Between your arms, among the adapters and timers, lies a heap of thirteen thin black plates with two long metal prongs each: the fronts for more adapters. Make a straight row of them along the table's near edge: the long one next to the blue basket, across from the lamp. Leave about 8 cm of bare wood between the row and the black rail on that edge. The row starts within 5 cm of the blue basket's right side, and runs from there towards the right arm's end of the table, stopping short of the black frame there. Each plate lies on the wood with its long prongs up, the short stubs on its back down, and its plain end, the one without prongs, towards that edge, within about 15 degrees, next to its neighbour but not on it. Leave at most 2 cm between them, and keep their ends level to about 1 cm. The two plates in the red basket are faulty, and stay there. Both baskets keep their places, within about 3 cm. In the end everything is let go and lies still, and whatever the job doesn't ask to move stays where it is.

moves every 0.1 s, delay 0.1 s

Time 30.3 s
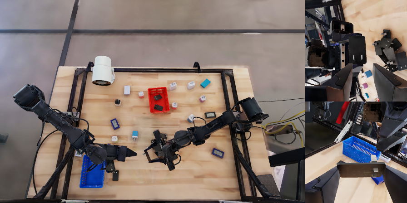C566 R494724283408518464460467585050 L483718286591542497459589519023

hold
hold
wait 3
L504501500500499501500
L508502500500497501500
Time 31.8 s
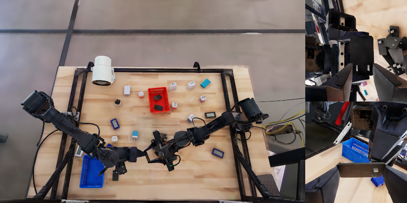C566 R494723283408518464460466585050 L493721286590543505457589517018

L500500500500500500491
L501500500500500500495
L501501500500500500495
L500500500500500500495
R500499501500500500515 L500501500500500500504
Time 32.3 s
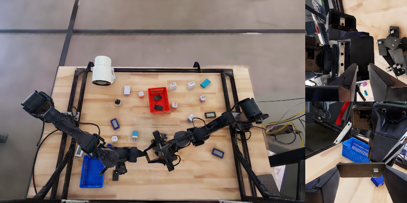C566 R494724283408518464460466585050 L493721286590543504457589517014

R500500500500499500515
R500500501500500500511
hold
hold
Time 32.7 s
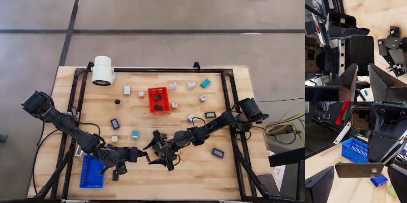C566 R494724283408518464460466585064 L493721286590543504457589517014

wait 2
R505500501 L498501499
R509499503 L495501498
R520503512498501496500 L487508493498504508500
R530506519497502491500 L479515489496507515500
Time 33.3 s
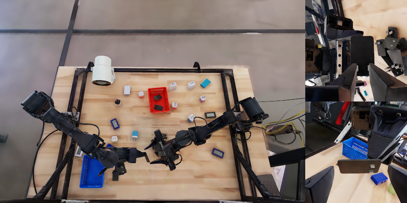C566 R497723284408519465460466585064 L491722285590544504456588517014

R535519532492507478463 L473526482491510527500
R535528539488511469463 L469535479488512537500
R535534544485516464474 L468536478484509543500
R535533544483517464493 L467537477482506546500
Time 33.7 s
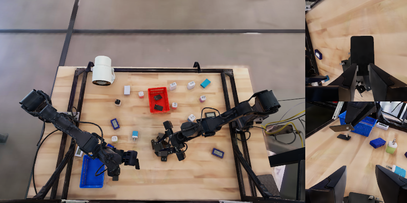C566 R512733300417548473466494594028 L478735277558580482421560513014

R536534544482520464500 L467536478482502547500
R535533543482521465500 L468534480482498546500
R525523530487516475500 L476524485487497533500
R515513518492510485500 L486515491492497521500
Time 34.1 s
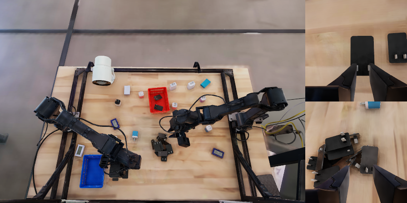C566 R525745316440577479497525597027 L466747270505592461400506501014

R506506506497503494500 L495506496497499509500
R502502502 L498501498499499503500
hold
hold
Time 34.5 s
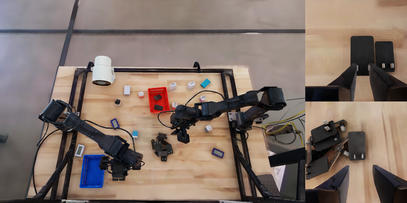C566 R527746318443579479502527596027 L465749269499591459400499500015

hold
hold
R497505499 L501506501
R494508497 L501511501
R489514496500501500500 L501518500
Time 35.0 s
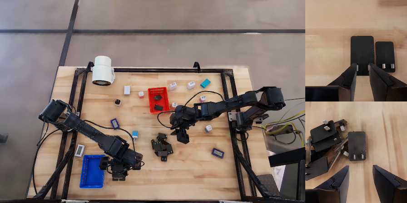C566 R526748317443579478501527596027 L465751269500591459400499500015

R487519495 L501522500
R487517496 L500517500
R488514496 L500509500
R492510498 L501502500500500500514
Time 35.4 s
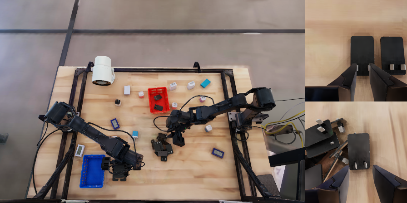C566 R521755315443580479501527596027 L465757269500591459400499500015

R495506500 L500501500500500500509
R498503500500501500482 L500500500500500500505
R499500501500501500482
R500500500500500500489
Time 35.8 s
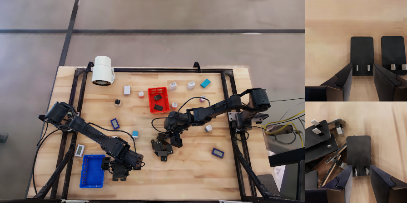C566 R519756315443580479502527596018 L465757269499591459400499500024

R500500500500500500494
R500500500500500500494
R500500500499500500494
L501495500
L500490501
R501497501 L500479503
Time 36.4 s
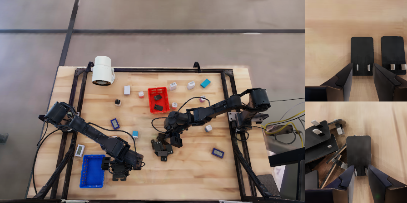C566 R519756315443579479502527596016 L465756269499591459400499500023

R502494501 L499470505
R504481502 L500473505
R506471502 L499484504
R505473502 L500492501
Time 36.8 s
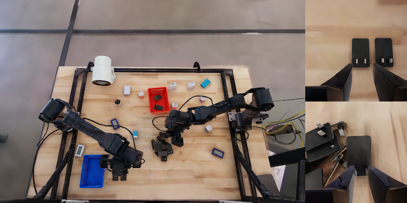C566 R521750316443580479502527596016 L465746271499591459400499500023

R504479502 L500497499
R502488501
R500495499
hold
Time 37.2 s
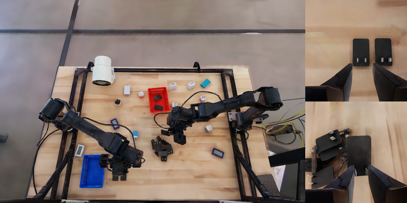C566 R522745316443580479502527596016 L465745271500591459400499500023

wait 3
R505500495502496501490 L507499507501499500500
R510500489503491501490 L515498514501497500500
R526501474506478501490 L533494531502494500500
R539503462509468502490 L546493543503491501500
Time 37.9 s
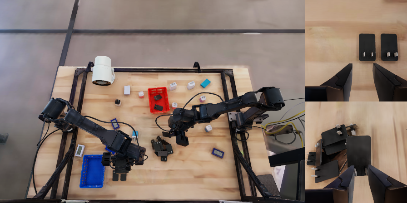C566 R525744313444580476493524597015 L470745275501592460400499497023

R546504454510461503490 L554491550503490501500
R547503454509461504490 L554492550503490501500
R548502453508460505490 L553492549503490501500
R548502453508460506490 L553492549503490501500
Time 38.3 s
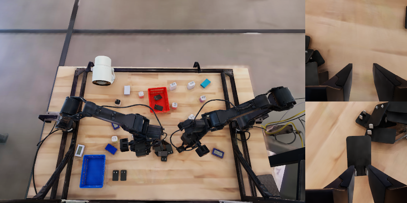C566 R546745293460581458438510578015 L493741297505593464402498482023

R547502453507460506490 L539493536502493501500
R548502454507460507490 L525496524502496501500
R547502455506461507490 L511499509
R545502456504462508490 L503500503
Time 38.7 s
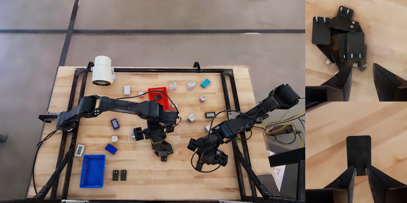C566 R565746274479583448406497533015 L505740307506594467403497474023

R531501469503473505490
R519501481502483503490
R507500493501494502490
R503500498
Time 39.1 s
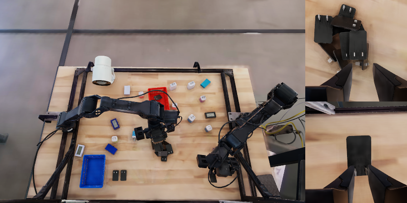C566 R575746265490583446401491505015 L505740307505594467403497474023

hold
hold
hold
R500504500506500499490 L501504499
R500507500511500499490 L502509498
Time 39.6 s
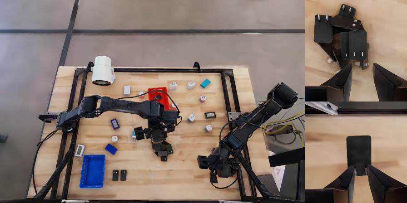C566 R575747265490584447401491505015 L505740307506594467403497474023

R500516501526499498490 L503517496499500500500
R500523501538500497490 L504522493
R500521501533500498490 L503522494
R500517502521500499490 L501518493
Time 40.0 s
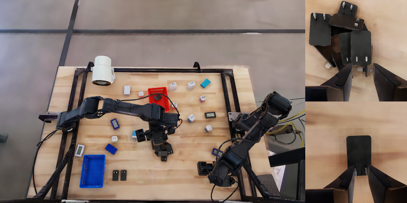C566 R575754266492599486400492501015 L506748305506594467403497475023

R499510500508500499490 L501512495
R499506500 L500508496
R499502500500500500514 L500504498500500500486
R501501500500499500508 L500501500500499500486
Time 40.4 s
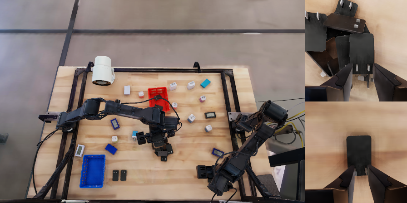C566 R575757266492599493400492500016 L506751304506594466403497475021

R501501500500500500505 L500500500500500500492
L499500500500500500495
L500500500500500500495
L500501500500500500495
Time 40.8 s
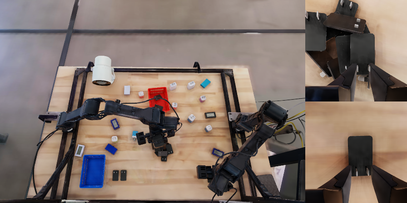C566 R575757266492599493400492500023 L506752304506594466403497474014

R500495500 L500496500500500500504
R500490500 L499492501
R500478501 L500480502
R501469500 L499470504
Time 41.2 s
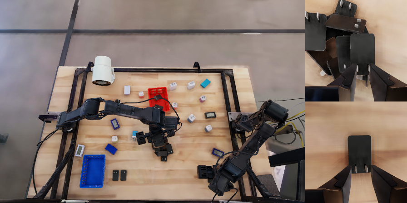C566 R575753266492599493400492500023 L506749304506594467404497474014

R501473500 L501471504
R501483501 L499479503
R500493500 L500490501
R500498500 L500496500
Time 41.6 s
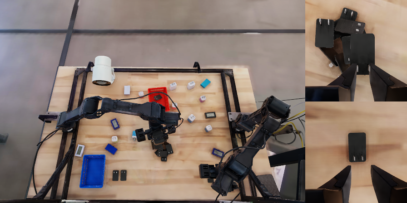C566 R575745267492599493400492500023 L506740306505594467404496474014

hold
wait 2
L496501493500501499500
L490503488501503499500
R491498505498505500500 L475509470502507500500
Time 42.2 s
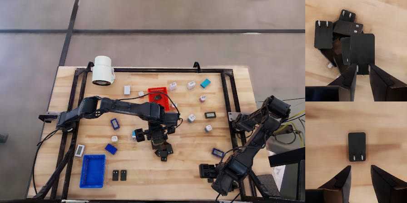C566 R575745267492599493400492500023 L505740304506594467403497475014

R482497511497510500500 L464512457503509500500
R463494522494521500539 L457515449504510500500
R450492531491529499539 L456514448503511499500
R442491535489533500527 L457515450503511499500
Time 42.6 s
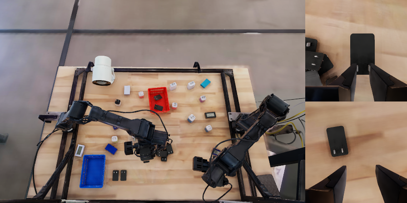C566 R562743274490599488404494527053 L488745284502596471401499490014

R441491535489533501508 L458514451503510499500
R441495536489533501500 L470509464503507499500
R441499536488533502500 L481506478502505500500
R441505535488532502500 L492503492
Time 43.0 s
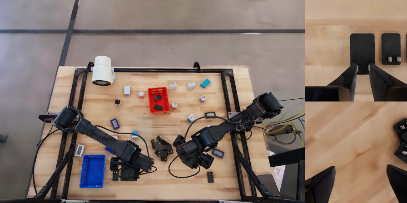C566 R541741287482596480422499563061 L476749270500597474400500500014

R440508535488532503500 L498501498
R441509535488531503500
R443510535489530502500
R458506526492522502500
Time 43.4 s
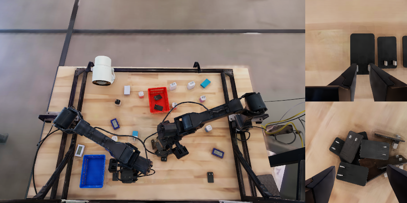C566 R514744302467591476462511592061 L475749269499597474400500502014

R473504516495515501500
R488503506498506500500
R496501502
hold
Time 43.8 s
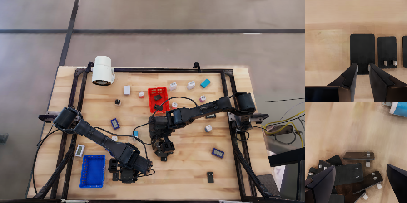C566 R507746306463590477474514596061 L475749269499597474400500502014

hold
hold
R498506498 L500505500
R496511496499500500500 L499510500500500499500
R493519494 L499517501499499499500
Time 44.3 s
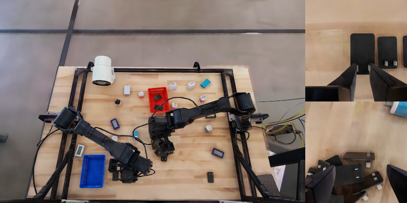C566 R506748305463590476474514595061 L475751269500597474400500502015

R491522493498499500500 L499521500
R491521494 L500515500
R492518496 L500509500
R495511497 L501503501500499500514
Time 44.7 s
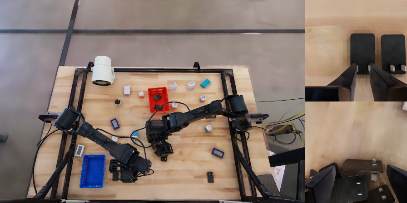C566 R504755303464590474473516595061 L475757269501596474400501501015

R496507498 L500501500500500500509
R498502499500501500482 L500500500500500501505
R499501501501501500482
R499499501500500501489
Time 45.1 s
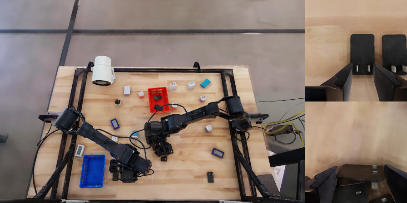C566 R502758303464590474473516595054 L475757269500596474400500501024

R500500500500500500491
R500501500500501500491
R500500500500500500491
L499496501
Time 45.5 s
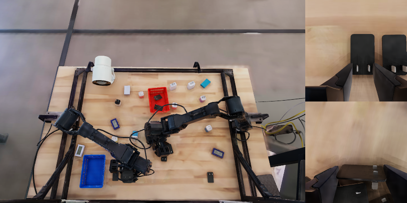C566 R502758303463590475473516595053 L475757269500596474400500501023

L500491501
R500497500 L500478503
R501493500 L500467503
R503481501 L501472503
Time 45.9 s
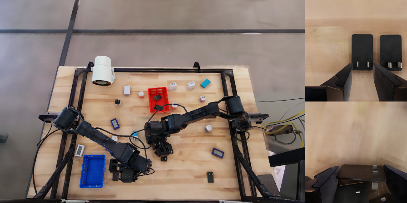C566 R503757303464590475473516595053 L475752270500596474400500501023

R504471503 L500483502
R504472503 L500493500
R503480503 L501496499
R501489501
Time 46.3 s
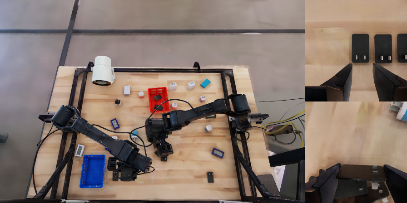C566 R504747304464590475473516595053 L475746270500596474400500501023

R501496500
hold
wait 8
R495501508501508500490
R491501516501517500490
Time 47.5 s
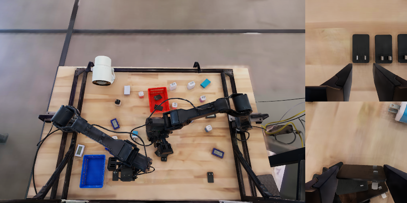C566 R504746304463590475474516595053 L475745270500596474400500501023

R483503531502532500490
R477507542502543500490
R482516531501532501490
R492524514501515500490
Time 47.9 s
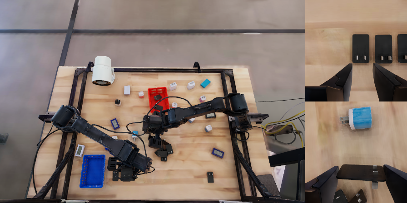C566 R497748316457590496517513598052 L475745270500596474400500501023

R498524502
R500521501
R499513501
R500507501
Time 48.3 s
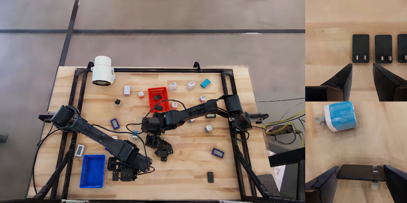C566 R496757318457590499524512596052 L475745270500596474400500501023

R500502501500500500514
R500501500500500500511
R500501500500501500507
hold
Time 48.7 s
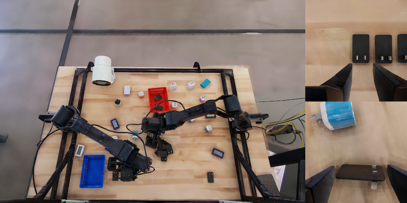C566 R496758318457590499524513596062 L475745270500596474400500501023

hold
hold
R501495500
R502490500
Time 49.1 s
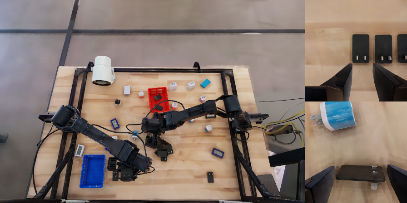C566 R496758318457590499524512596062 L475745270500596474400500501023

R504478500
R506469500
R504473499
R502482500
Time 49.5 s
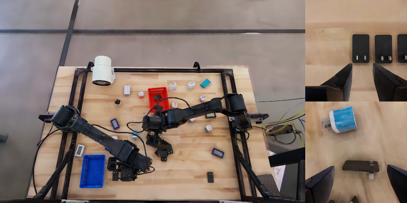C566 R498748318457590499524512596062 L475745270500596474400500501023

R501493500
R500497500
hold
hold
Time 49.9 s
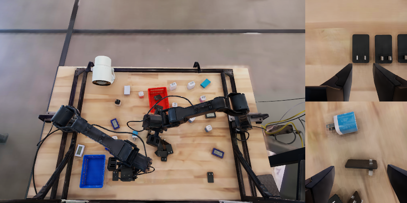C566 R498746318457590499524512596062 L475745270500596474400500501023

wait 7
R503501498503501499500
R507502498506503497500
R508502496508504496500
R507502496508504496500
R503502498505503498500
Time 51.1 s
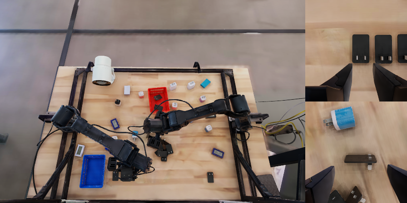C566 R500746317460591509528504596062 L475745270500596474400500501023

R501501499
hold
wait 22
R499505501
R496509501
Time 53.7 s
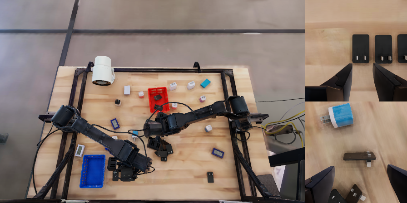C566 R501747317461591512530500595062 L475745270500596474400500501023

R493518503
R491523503
R490521504
R492517502
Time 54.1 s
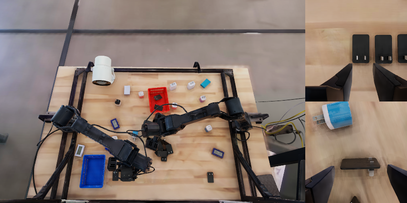C566 R497755318461591513531500595062 L475745270500596474400500501023

R495511501
R497507501
R499504500500500500482
R500502501500500500482
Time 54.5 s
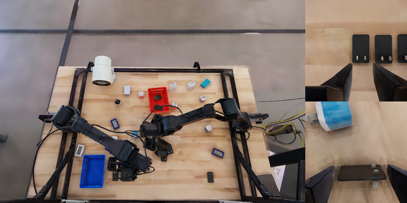C566 R496758318461591513531500595059 L475745270500596474400500501023

R501501501500500500488
R500500500500499500494
R500501500500500500494
R501500500500500500494
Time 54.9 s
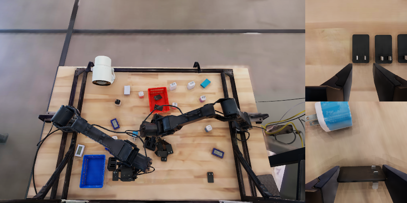C566 R496758318461591512530500595050 L475745270500596474400500501023

R501497499500500500504
R502494500
R503482499
R504471499
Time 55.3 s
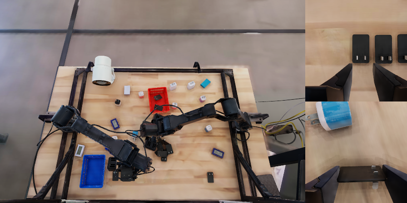C566 R497755318461591512530500595050 L475745270500596474400500501023

R504472498
R503478499
R502490500
R500496500
